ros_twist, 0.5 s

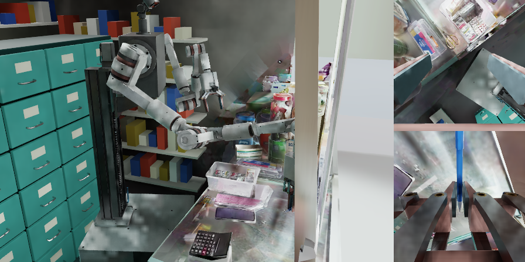R 670 -611 158, 0 0 -100, 62 -78 -1, 8. L 398 -14 325, 21 -30 -93, -84 -54 -2, 78. Base. Camera 386 -1648 811, -5 94 -34, 100 5 0

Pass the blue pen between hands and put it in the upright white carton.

right_twist: {linear: {x: 0.000, y: 0.000, z: 0.000}, angular: {x: 0.00, y: 0.00, z: 0.00}}
right_gripper: {position: 0.001}
left_twist: {linear: {x: -0.054, y: -0.036, z: -0.010}, angular: {x: -0.02, y: 0.03, z: -0.19}}
left_gripper: {position: 0.078}
cmd_vel: {linear: {x: 0.000, y: 0.000}, angular: {z: 0.000}}
